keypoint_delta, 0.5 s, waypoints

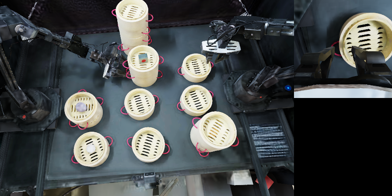R 280 695 451, -4 100 0, -100 -4 0, 31. L -100 753 440, 85 51 -15, 17 1 99, 42. Camera 778, -2 93 37, 100 2 0

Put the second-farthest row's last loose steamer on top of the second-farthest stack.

R498536500509499500500501500 L500500500493500459507501541
